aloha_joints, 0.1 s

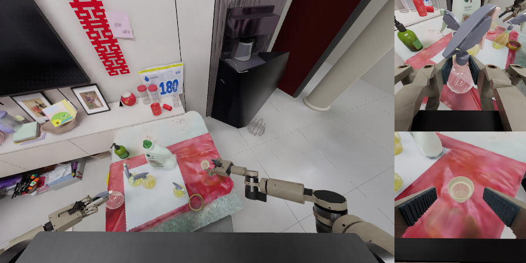R joints 143 -86 -9 50 18 -11 -139, 510 -75 82, 41 57 -71, 81 -59 0, 75. L joints -35 -47 91 -105 16 -25 -33, 299 480 168, 65 -52 -56, -58 -81 6, 29. Base. Camera 173 0 896, 60 0 -80, 0 -100 0
[-0.616, -0.829, 1.585, -1.827, 0.284, -0.435, -0.574, 0.38, 2.497, -1.508, -0.159, 0.874, 0.319, -0.187, -2.424, 0.99, 0.000, 0.000, 0.000]

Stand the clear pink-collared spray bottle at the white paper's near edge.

[-0.505, -0.796, 1.553, -1.841, 0.326, -0.544, -0.579, 0.00, 2.497, -1.508, -0.159, 0.874, 0.319, -0.187, -2.424, 1.00, 0.000, 0.000, 0.000]
